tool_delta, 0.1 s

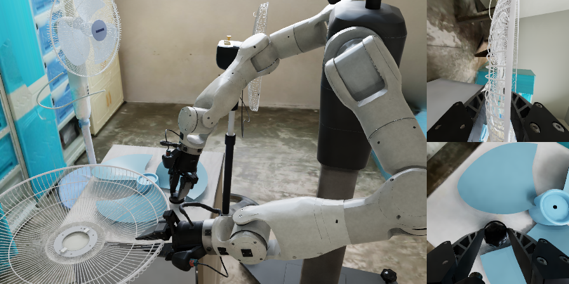R -112 809 1045, -29 94 -18, -51 1 86, 46. L -154 672 694, -93 30 23, -29 -96 6, 25. Camera 845, 0 51 86, 100 0 0

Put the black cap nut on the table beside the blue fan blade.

R494503513499500500455 L500500500500500500475
